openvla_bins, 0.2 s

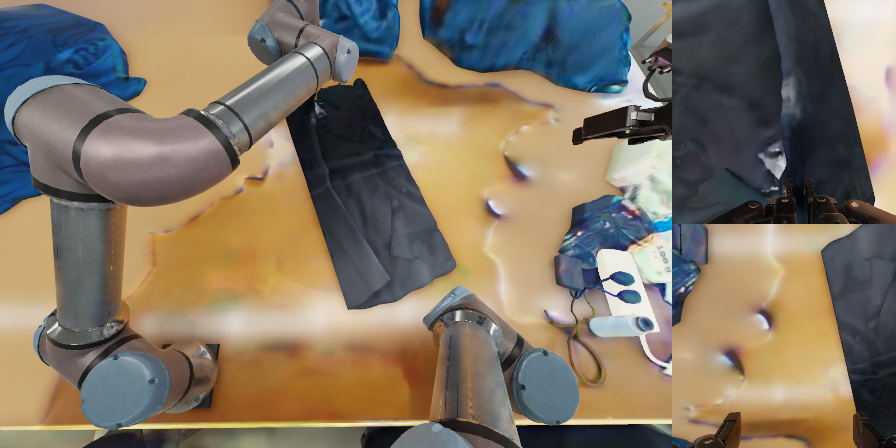R 428 -140 441, -2 -7 100, -100 -2 -2, 88. L -78 -417 843, -1 22 98, -100 1 -1, 9. Camera 759, 0 -39 -92

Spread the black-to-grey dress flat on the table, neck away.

128 128 128 128 128 128 255 128 128 128 127 128 128 0
